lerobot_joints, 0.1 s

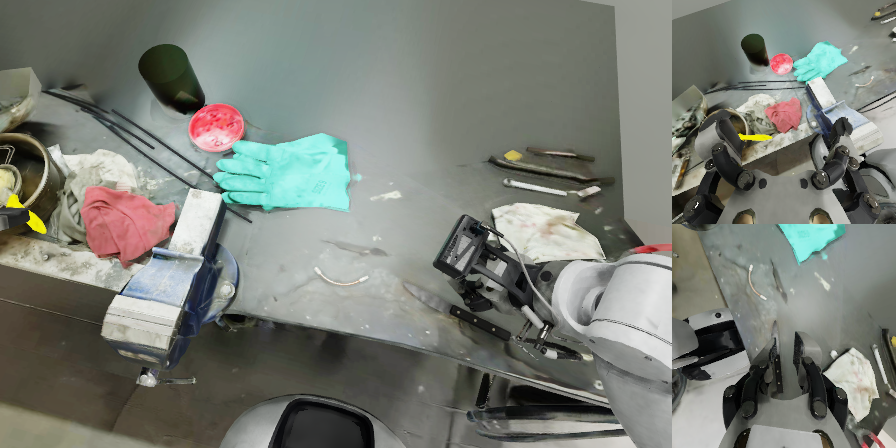R joints -33 -43 57 -111 -9 -25 84, 428 -122 131, 25 61 -76, 95 -31 6, 23. L joints 113 -30 -162 -117 -7 -18 -80, 356 449 278, 77 -30 -56, -37 -93 -1, 120. Camera 236 4 719, 35 9 -93, 24 -97 0
{"right_j1.pos": -32.9, "right_j2.pos": -42.6, "right_j3.pos": 57.4, "right_j4.pos": -111.4, "right_j5.pos": -9.0, "right_j6.pos": -24.6, "right_j7.pos": 83.6, "right_grip.pos": 19, "left_j1.pos": 112.7, "left_j2.pos": -30.3, "left_j3.pos": -162.1, "left_j4.pos": -117.4, "left_j5.pos": -7.4, "left_j6.pos": -17.7, "left_j7.pos": -79.6, "left_grip.pos": 100}

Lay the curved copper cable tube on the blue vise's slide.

{"right_j1.pos": -23.0, "right_j2.pos": -50.7, "right_j3.pos": 45.0, "right_j4.pos": -102.8, "right_j5.pos": -5.6, "right_j6.pos": -29.5, "right_j7.pos": 87.7, "right_grip.pos": 19, "left_j1.pos": 112.7, "left_j2.pos": -30.3, "left_j3.pos": -162.1, "left_j4.pos": -117.4, "left_j5.pos": -7.4, "left_j6.pos": -17.7, "left_j7.pos": -79.6, "left_grip.pos": 100}
